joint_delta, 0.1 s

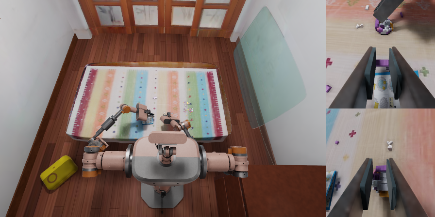R joints 110 -98 -119 -85 1 59 33, 489 -4 38, 65 35 -67, 12 -92 -36, 15. L joints -111 -73 132 -95 -62 63 49, 480 104 61, 7 -76 -64, -100 -8 -1, 14. Camera -184 26 1425, 48 -1 -88, 1 -100 2

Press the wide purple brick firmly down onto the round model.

R520517468504508503538498 L500500500500500500500496
